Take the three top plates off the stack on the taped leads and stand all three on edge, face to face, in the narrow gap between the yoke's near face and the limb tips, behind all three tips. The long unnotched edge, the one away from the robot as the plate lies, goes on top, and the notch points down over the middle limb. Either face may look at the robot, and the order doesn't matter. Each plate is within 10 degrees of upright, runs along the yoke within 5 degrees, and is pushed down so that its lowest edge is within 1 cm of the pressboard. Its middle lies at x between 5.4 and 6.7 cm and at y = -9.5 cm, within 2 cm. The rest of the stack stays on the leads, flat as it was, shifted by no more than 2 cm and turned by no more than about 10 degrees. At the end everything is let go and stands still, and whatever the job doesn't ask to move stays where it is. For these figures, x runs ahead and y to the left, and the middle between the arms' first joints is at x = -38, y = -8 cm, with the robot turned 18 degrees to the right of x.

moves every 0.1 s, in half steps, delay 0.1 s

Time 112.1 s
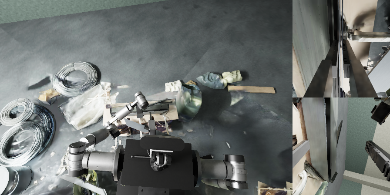C561 R512786364493533594494406533075e577776256 L490800376500600503510503401006e443753332

hold
hold
hold
hold
L500500500500500500514
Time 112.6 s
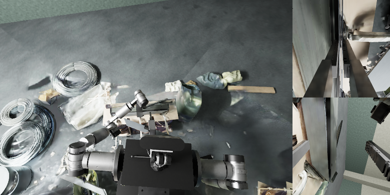C561 R512786364493533594494406533075e577776256 L490800376500600500510500400006e443752333

L500500498500500500505
hold
L500500500
L500496498
L500494498
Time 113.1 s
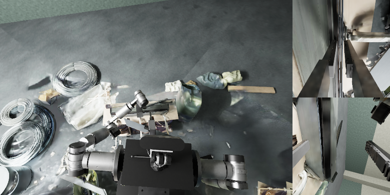C561 R512786364493533594494406533075e577776256 L490800376500600500510500400010e443752333

L500486498
L500478496
L500474494
L500472494
L500472494
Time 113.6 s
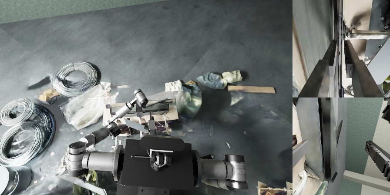C561 R512786364493533594494406533075e577776256 L489794376500600501510501400010e444750334

L502478496
L500490496
hold
hold
hold
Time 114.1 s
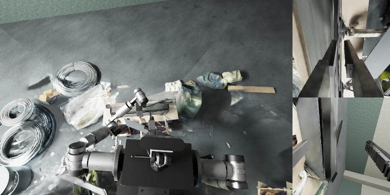C561 R512786364493533594494406533075e577776256 L490791375500600501510501400010e445749335

hold
L498490500500500500540
L496478500500500500540
L496472500500500500540
L496470500500500500540
L496476500500500500540
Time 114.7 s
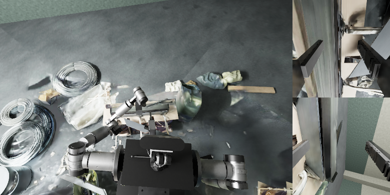C561 R512786364493533594494406533075e577776256 L489786375500600501510501401059e446747336

L496476500500500500532
L496474500500500500519
L498470500500500500506
L496472500
L496476500
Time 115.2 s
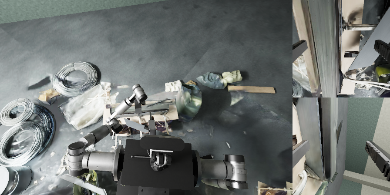C561 R512786364493533594494406533075e577776256 L488779375500600501510501401091e447744338

L498488500
hold
hold
hold
hold
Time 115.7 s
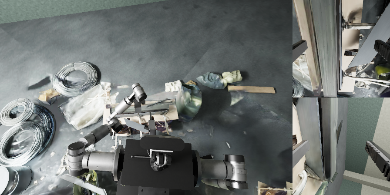C561 R512786364493533594494406533075e577776256 L487778375500600501510501401091e447743338

hold
hold
hold
hold
hold
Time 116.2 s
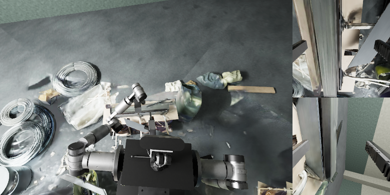C561 R512786364493533594494406533075e577776256 L487778375500600501510501401091e447743338

hold
hold
hold
hold
hold
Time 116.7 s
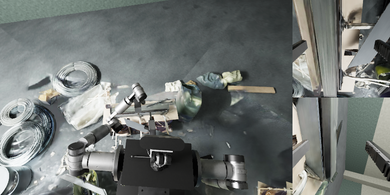C561 R512786364493533594494406533075e577776256 L487778375500600501510501401091e447743338

done
